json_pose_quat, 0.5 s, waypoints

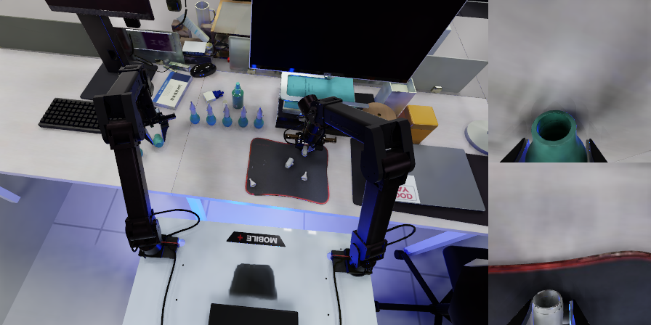R 370 -165 17, 8 0 -100, -3 -100 0, 23. L 363 372 21, -37 -16 -92, 42 -91 -1, 38. Camera -156 32 819, 49 2 -87, 7 -100 1
{"right": {"position": [0.370, -0.165, 0.017], "rotation": [0.002, -0.999, 0.017, -0.042], "gripper": 0.023}, "left": {"position": [0.363, 0.372, 0.021], "rotation": [0.039, 0.955, 0.213, -0.201], "gripper": 0.038}}

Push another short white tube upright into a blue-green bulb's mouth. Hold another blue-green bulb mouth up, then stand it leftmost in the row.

{"right": {"position": [0.367, -0.157, 0.049], "rotation": [0.064, -0.987, -0.074, -0.130], "gripper": 0.000}, "left": {"position": [0.359, 0.361, 0.050], "rotation": [0.097, 0.982, 0.125, -0.102], "gripper": 0.000}}
